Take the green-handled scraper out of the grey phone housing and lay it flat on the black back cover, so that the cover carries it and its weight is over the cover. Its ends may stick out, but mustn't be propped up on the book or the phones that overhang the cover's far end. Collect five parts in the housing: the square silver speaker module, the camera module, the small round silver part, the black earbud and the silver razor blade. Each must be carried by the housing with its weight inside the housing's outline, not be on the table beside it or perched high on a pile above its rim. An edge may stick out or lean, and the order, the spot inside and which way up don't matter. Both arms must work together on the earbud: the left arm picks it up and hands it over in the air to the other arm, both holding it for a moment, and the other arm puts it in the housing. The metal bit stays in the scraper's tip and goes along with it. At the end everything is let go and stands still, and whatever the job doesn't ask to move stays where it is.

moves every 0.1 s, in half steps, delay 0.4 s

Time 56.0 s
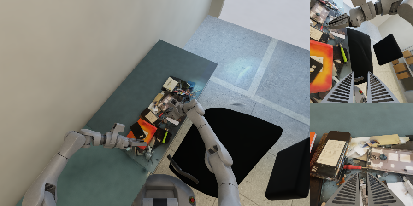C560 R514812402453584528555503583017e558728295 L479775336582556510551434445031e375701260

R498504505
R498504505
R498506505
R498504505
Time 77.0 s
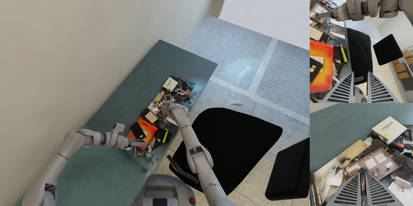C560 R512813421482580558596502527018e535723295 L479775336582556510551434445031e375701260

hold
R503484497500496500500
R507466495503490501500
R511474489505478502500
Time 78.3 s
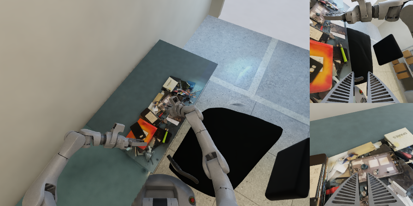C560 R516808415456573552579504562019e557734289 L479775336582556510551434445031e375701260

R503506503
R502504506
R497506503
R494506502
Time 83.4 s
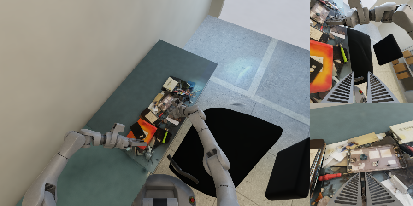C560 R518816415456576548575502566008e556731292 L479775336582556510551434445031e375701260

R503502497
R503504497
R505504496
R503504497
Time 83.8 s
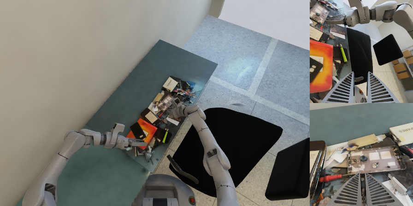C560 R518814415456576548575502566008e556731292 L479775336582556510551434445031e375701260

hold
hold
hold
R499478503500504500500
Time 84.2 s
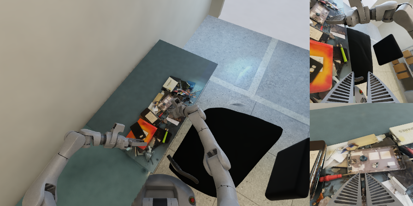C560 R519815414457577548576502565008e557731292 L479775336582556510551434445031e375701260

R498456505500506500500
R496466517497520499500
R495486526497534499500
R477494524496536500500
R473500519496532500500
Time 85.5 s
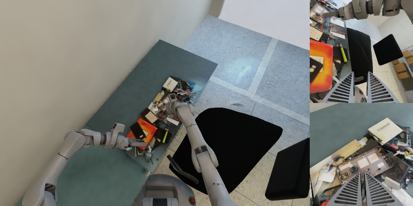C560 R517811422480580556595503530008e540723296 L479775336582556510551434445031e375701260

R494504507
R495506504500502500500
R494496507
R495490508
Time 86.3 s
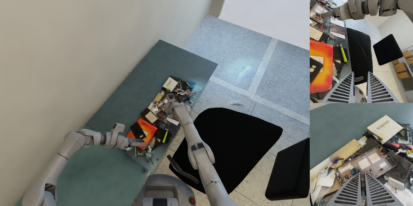C560 R516813423482580557596502527008e536718298 L479775336582556510551434445031e375701260

hold
R496506495
hold
hold
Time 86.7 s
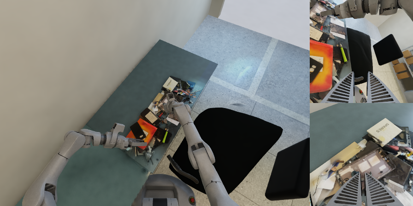C560 R516812424482580558596502527008e536718298 L479775336582556510551434445031e375701260

hold
R498498501500500500514
R500500500500500500510
R500500500500500500505e503508497
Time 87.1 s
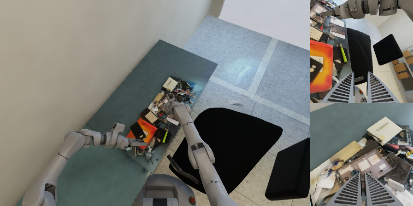C560 R516813424482580557596502527008e536717298 L479775336582556510551434445031e375701260

hold
R512498504
R505500502
R507478495503502501526
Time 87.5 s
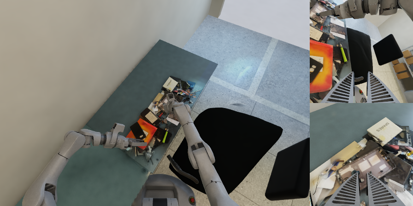C560 R514813423481580557596503528017e536717298 L479775336582556510551434445031e375701260

R509454490503504501526e519556471
R529476485508516504514e512570457
R540500492514528508500
R539520490514530510500
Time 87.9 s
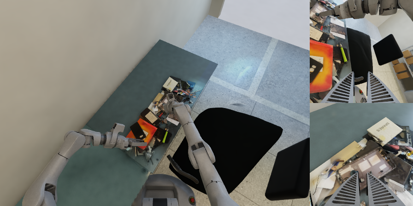C560 R516809425482579559596502527029e537721296 L479775336582556510551434445031e375701260

R535524496517530511500
R534522500517530511500
R531520497514528510500
R512514498509518507500
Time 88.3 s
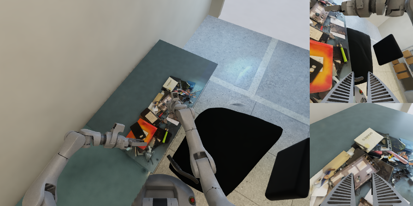C560 R528805425492571570600504507042e538733287 L479775336582556510551434445031e375701260

R508514499509514507500
R513512501508514505500
R514518497508514504500
R507514497506512504500e504512488
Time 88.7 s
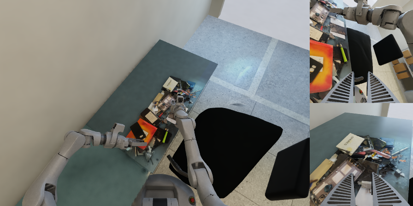C560 R534807426501564576599509491042e536739281 L479775336582556510551434445031e375701260

R499512496503506503500e510510492
R499514496
R494518496
R490520495
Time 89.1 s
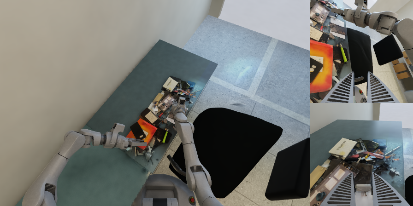C560 R538808427508559580597513481042e535741278 L479775336582556510551434445031e375701260

R488516496
R489514498
R489512498
R489508500
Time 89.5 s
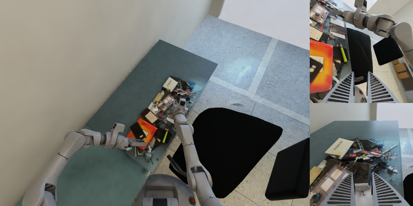C560 R539811427509559580597513480042e535741278 L479775336582556510551434445031e375701260

R490502502
R490500502e510502503
R489500500
R496500500
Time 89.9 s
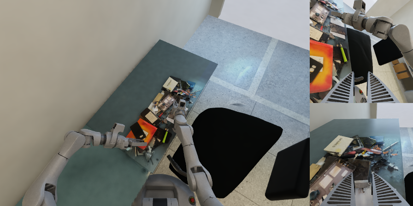C560 R539813426508559580597513480042e536742278 L479775336582556510551434445031e375701260

R494500500
R494500500
R494500500
hold
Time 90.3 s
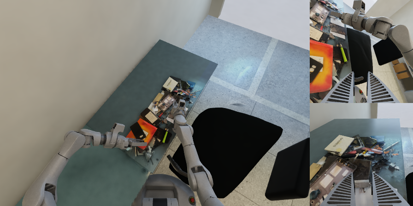C560 R539813427508559580597513481042e536742278 L479775336582556510551434445031e375701260

hold
hold
R500504500
R500508500499502498500
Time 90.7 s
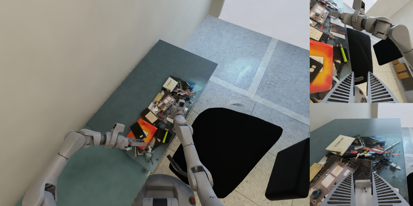C560 R538812427508559580597513481042e537742278 L479775336582556510551434445031e375701260

R500510500
R496508501499502498500
R498506501
R496502501
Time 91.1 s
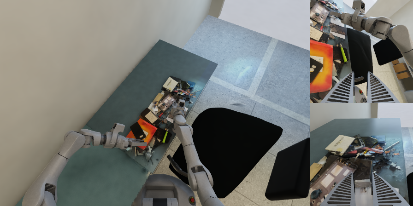C560 R539814427508559580597513480042e536741278 L479775336582556510551434445031e375701260

hold
R496502500
R496502500
R496502500
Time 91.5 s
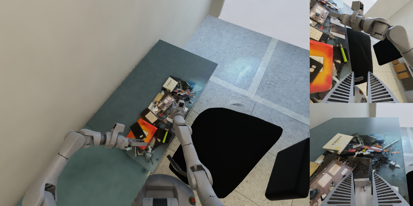C560 R539815427510559580597512479042e536741279 L479775336582556510551434445031e375701260

R497500499
R497500499
hold
R497502499
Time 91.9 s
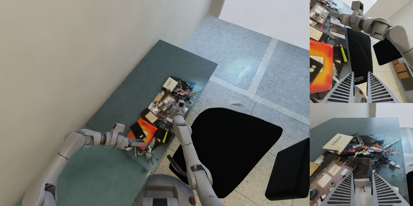C560 R539815427510559580597512479042e536740279 L479775336582556510551434445031e375701260

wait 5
R500502500499500498495
R500502500499500498495
R502502499500500500495
R504502499500500500495
R504502499500500500495
R504502499500500500495
R504502499500500500495
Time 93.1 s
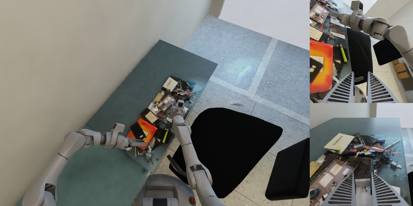C560 R538815427510559580597511480037e535740279 L479775336582556510551434445031e375701260

R502502499500500500495
R502502499500500500509
R499502498
R499500498
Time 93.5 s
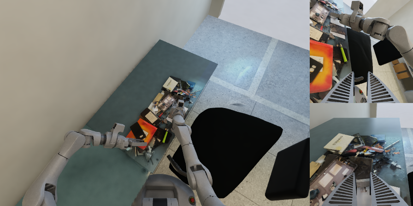C560 R538815427510559580597511480033e536740279 L479775336582556510551434445031e375701260

hold
hold
hold
R500498500
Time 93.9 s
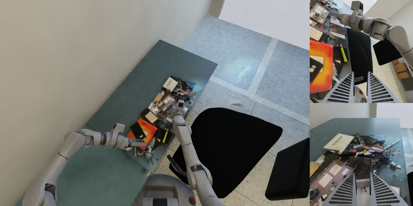C560 R538815427510559580597512480033e536741279 L479775336582556510551434445031e375701260

R500496500
R500494500
R500492500
R501492502
R500492504
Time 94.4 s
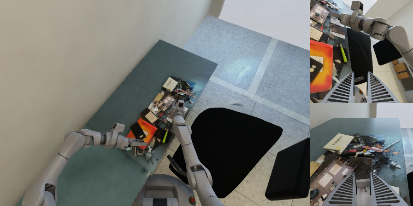C560 R538815427510559580597511480033e536741279 L479775336582556510551434445031e375701260

R500494504
R500494504
R500492504
R500492504
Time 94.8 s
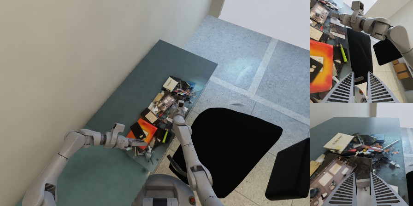C560 R538814426510560580597511480033e536741278 L479775336582556510551434445031e375701260

R500494504
R500496504
R499496503
R499496503
R499496503
R499496503
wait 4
R493480505499496498500
R486462509499490498500
R471470519500476494500
R459488528499466492500
R466498530498466490500
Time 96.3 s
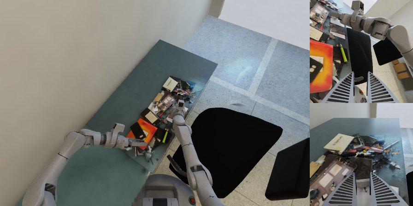C560 R538812427509559580597511481033e536741279 L479775336582556510551434445031e375701260

R476498526498470490500
R484498521499478492500
R490500519500484494500
R489502517500484496500
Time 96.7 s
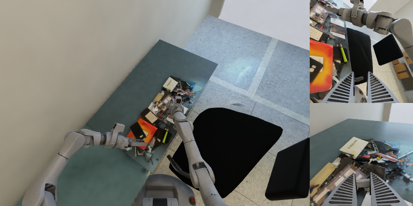C560 R528808432494559580600508501033e539739283 L479775336582556510551434445031e375701260

R490502514500486496500
R496502512500490496500
R496502508500492496500
R500506504500496496500
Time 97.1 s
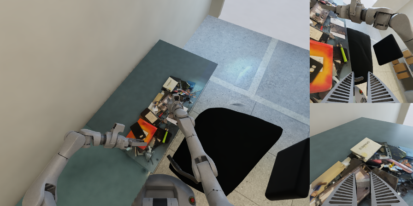C560 R523808436484560578598505517033e541733288 L479775336582556510551434445031e375701260

R501512502
R498514501499498498500
R497512499
R500510500
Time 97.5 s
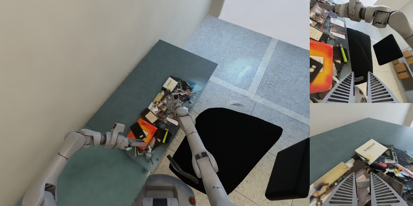C560 R522809437482560578598503521033e541730291 L479775336582556510551434445031e375701260

R499508498
R499504498
hold
hold
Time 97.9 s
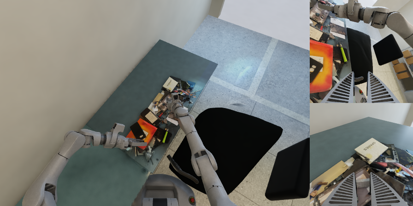C560 R522811438481560578598503521033e540728292 L479775336582556510551434445031e375701260

hold
hold
R499502498500498500514
R499502498500498500512
R504502499500500500506
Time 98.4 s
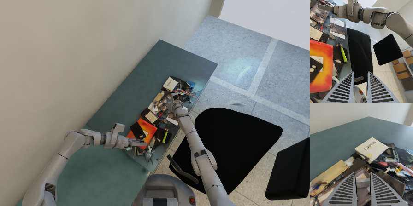C560 R522811438482560578598502522033e540728293 L479775336582556510551434445031e375701260

R504504499
R504504499
R504502499
R502478495500500500540
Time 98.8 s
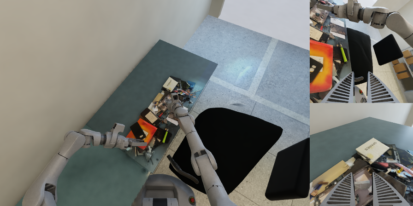C560 R521810438481560578597502522044e540728293 L479775336582556510551434445031e375701260

R503458486500500500540
R510446469498500501528
R513442455498500501510
R517440447
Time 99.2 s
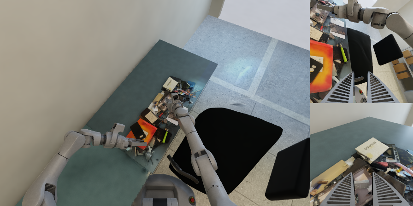C560 R521809438481560578597502523062e542730291 L479775336582556510551434445031e375701260

R515442443
R510470464
R506494487
R503504497
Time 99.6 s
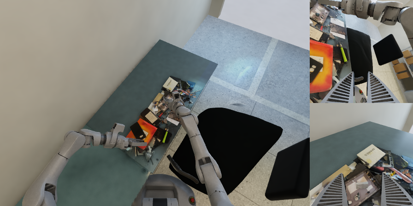C560 R523795430480560578597502523089e547739284 L479775336582556510551434445031e375701260

hold
hold
hold
hold
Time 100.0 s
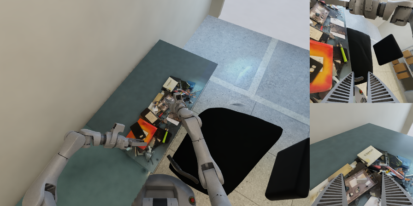C560 R524791426481560578597502523089e550743280 L479775336582556510551434445031e375701260

hold
hold
hold
hold
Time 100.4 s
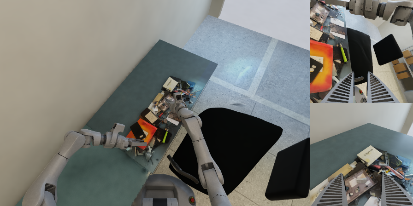C560 R524792426481560578597502523089e550743280 L479775336582556510551434445031e375701260

hold
hold
hold
hold
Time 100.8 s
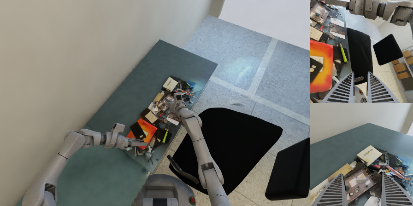C560 R524792426481560578597502523089e550743280 L479775336582556510551434445031e375701260

done
